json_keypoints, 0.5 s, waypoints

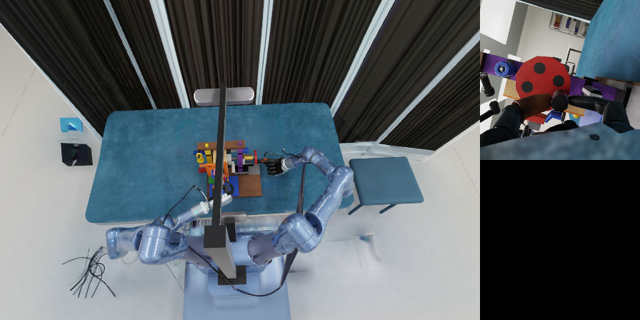R 447 -159 124, 32 94 9, 26 0 -97, 17, tips 3 103 106, -8 119 133, -13 79 74, -29 85 66, -47 88 59. L 313 39 177, 97 0 -26, 0 -100 -1, 33, tips -2 100 115, 14 131 135, 23 76 91, 36 82 75, 55 87 71. Camera -157 -29 1265, 47 -2 -88, -5 -100 -1
{"right": {"points": [408.3, -272.4, 113.6, 442.3, -159.3, 141.7, 451.9, -159.3, 106.3], "thumb": [3.5, 103.1, 106.2], "index": [-8.0, 119.4, 132.5], "middle": [-12.8, 78.6, 73.8], "ring": [-29.0, 84.6, 65.9], "little": [-46.6, 87.6, 58.9]}, "left": {"points": [197.4, 38.9, 207.9, 313.4, 12.9, 176.6, 313.3, 65.8, 177.1], "thumb": [-1.7, 100.4, 114.8], "index": [14.5, 131.5, 134.8], "middle": [22.8, 75.7, 91.4], "ring": [36.4, 81.6, 75.5], "little": [54.8, 87.4, 71.4]}}

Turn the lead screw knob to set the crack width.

{"right": {"points": [408.4, -272.4, 113.5, 444.5, -159.3, 133.7, 449.7, -159.3, 114.3], "thumb": [3.5, 102.9, 106.6], "index": [-8.0, 119.1, 132.4], "ring": [-28.9, 84.6, 65.8], "little": [-46.6, 87.6, 58.8]}, "left": {"points": [181.5, 39.9, 211.9, 297.3, 9.8, 180.2, 297.3, 70.7, 180.9], "thumb": [-1.8, 100.8, 114.3], "index": [14.5, 130.7, 134.7]}}
